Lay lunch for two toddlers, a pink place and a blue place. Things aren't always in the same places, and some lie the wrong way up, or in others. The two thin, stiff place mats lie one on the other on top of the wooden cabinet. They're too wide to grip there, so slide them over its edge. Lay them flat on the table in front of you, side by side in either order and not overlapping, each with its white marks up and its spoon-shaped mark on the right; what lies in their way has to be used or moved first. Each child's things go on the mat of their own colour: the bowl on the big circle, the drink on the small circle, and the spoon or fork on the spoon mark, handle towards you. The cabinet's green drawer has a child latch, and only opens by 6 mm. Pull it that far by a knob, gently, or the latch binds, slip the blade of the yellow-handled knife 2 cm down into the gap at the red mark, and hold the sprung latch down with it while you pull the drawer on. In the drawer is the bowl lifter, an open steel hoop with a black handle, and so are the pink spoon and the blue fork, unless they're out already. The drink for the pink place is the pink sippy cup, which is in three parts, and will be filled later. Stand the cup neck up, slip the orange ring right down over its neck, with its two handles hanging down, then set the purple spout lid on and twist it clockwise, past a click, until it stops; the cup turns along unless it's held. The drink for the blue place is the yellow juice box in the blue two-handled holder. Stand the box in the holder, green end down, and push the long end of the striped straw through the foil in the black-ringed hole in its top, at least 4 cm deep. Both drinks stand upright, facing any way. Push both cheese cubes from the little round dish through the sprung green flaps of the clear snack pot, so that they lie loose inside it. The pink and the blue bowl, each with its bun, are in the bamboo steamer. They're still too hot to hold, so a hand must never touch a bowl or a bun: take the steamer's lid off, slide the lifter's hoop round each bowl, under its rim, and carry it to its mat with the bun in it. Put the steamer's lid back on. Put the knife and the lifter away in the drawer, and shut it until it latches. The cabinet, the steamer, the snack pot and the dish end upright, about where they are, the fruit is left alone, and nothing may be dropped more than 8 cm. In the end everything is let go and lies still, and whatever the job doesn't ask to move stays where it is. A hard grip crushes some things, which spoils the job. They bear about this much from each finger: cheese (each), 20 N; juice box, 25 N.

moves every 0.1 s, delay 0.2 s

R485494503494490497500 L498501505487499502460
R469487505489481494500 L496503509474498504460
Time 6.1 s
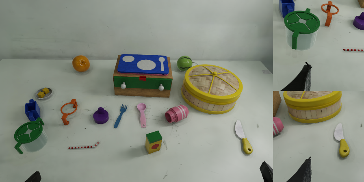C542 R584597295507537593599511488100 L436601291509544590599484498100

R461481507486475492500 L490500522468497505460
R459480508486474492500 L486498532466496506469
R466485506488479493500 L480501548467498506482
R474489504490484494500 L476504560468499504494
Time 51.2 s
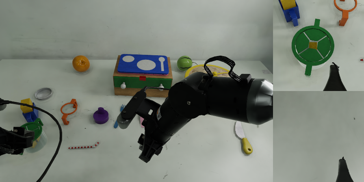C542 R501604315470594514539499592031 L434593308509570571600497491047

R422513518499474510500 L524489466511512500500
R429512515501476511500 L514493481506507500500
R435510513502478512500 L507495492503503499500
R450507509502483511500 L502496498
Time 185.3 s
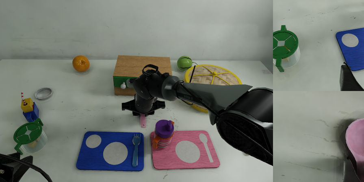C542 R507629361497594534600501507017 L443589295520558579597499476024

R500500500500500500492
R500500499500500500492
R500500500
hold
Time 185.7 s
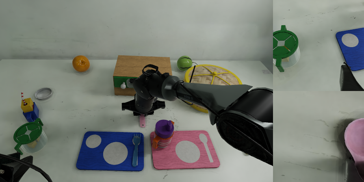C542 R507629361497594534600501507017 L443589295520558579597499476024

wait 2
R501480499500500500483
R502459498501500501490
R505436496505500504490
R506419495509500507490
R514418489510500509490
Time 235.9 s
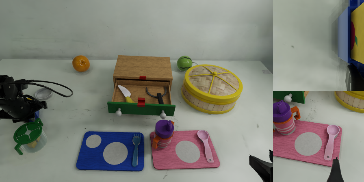C542 R568589298479557580597502524044 L409624348488594530593500537012

L511436499502504500490
L515445498502505500490
L519456496502506500490
L529472491502509499490
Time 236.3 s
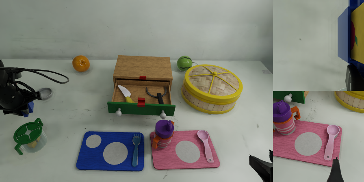C542 R568589298479557580597502524044 L411608346488595530594501535012

L537482488502512499490
L552490480501517499490
L564495472500521499490
L571499469501523499490
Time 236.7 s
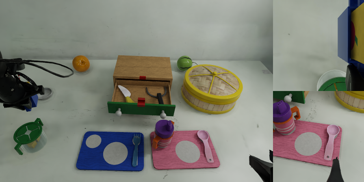C542 R568589298479557580597502524044 L422602342492594532597501522012

L572502470502524499490
L569511472502523499490
L567519473502523499490
L557525478502519499490
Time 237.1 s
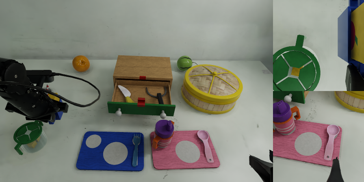C542 R568589298479557580597502524044 L445604330501595531600501494012

L548528483503516499490
L531527492503509499490
L518526498502505499490
L509521502
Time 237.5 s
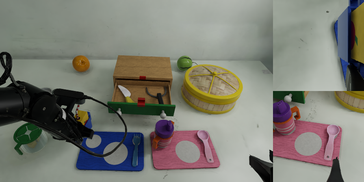C542 R568589298479557580597502524044 L461614322508595530597500474012

L506516504
L504511504
L504508504
L504506503
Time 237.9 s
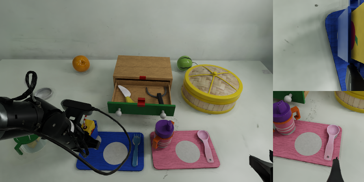C542 R568589298479557580597502524044 L462621322509595530596500473012

L503506503
L503504503
L503501503
L503501502
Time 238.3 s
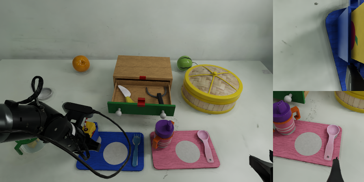C542 R568589298479557580597502524044 L462623322509595531596500473012

L502501502
L502501502
L503501501
L502500501
L502500501
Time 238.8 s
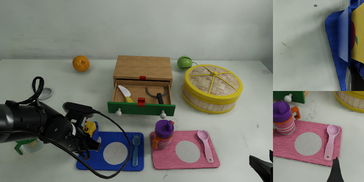C542 R568589298479557580597502524044 L463623322509594532596500473012

hold
hold
R503499527495502499500 L501500501500500500522
R506497554491505498500 L501500501500500500522
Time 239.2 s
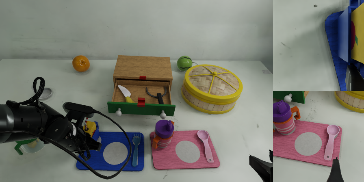C542 R568589298479557580597502524044 L463623322509594532596500473012

R508492577490506499500 L499481494500500500515
R508487586492507501500 L496461488
R510489587492508500500 L487447477508499498500
R511491585491508499500 L480444468514499496500
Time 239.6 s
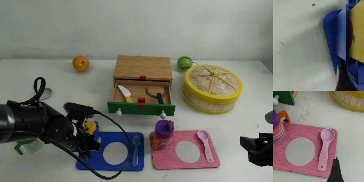C542 R569589317484568572598502519044 L463619321509594532596500472032

R512493584490508499500 L469450458523498493500
R513496581488508498500 L460457451529497492500
R513496580488509498500 L460463453531497492500
R513498579487509499500 L463466459530497492500
